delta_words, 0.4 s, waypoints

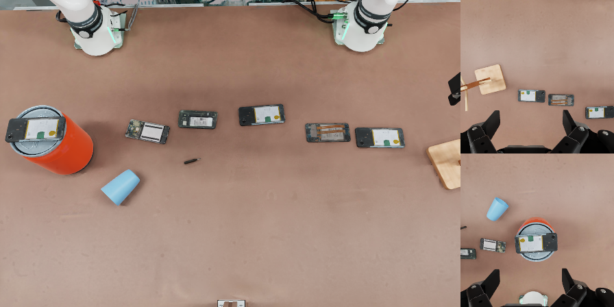R -586 565 324, -3 99 11, -100 -3 1, 89. L 468 553 301, 3 100 -5, -100 3 -2, 89. Camera 1047, -2 94 33, 100 2 0

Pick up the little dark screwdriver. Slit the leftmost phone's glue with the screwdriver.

R right 108 down 101 away 4 tipnear 2 ccw 28 tipright 4 close 37 L right 31 down 144 away 41 tipaway 1 cw 31
